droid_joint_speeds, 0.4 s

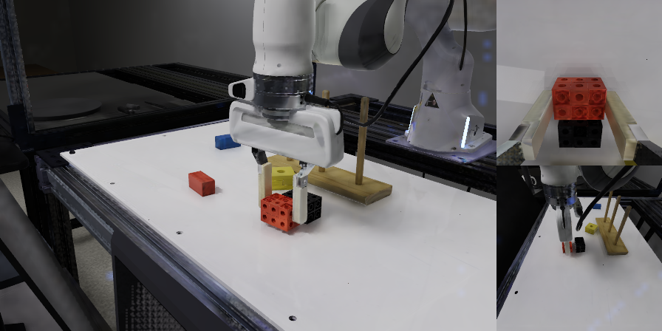R joints 9 30 -1 -112 0 143 45, 606 85 33, -2 0 -100, 14 -99 0, 57. Camera 1068 589 352, -58 -74 -34, -79 62 0

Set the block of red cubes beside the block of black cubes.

[0.00, 0.03, 0.00, 0.00, 0.00, 0.03, 0.00, 0.79]
